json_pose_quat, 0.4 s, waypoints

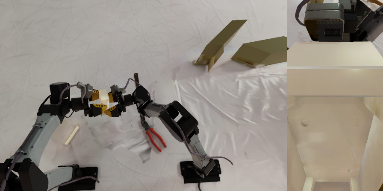R 300 144 176, -27 96 13, 89 30 -35, 67. L 314 148 212, 20 -93 -30, -89 -29 34, 68. Camera 42 -28 886, 39 -2 -92, -6 -100 0
{"right": {"position": [0.300, 0.144, 0.176], "rotation": [0.669, -0.487, -0.447, -0.339], "gripper": 0.067}, "left": {"position": [0.314, 0.148, 0.212], "rotation": [0.451, 0.706, -0.386, 0.385], "gripper": 0.068}}

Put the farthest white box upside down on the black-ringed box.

{"right": {"rotation": [0.669, -0.488, -0.447, -0.339], "gripper": 0.051}, "left": {"gripper": 0.047}}
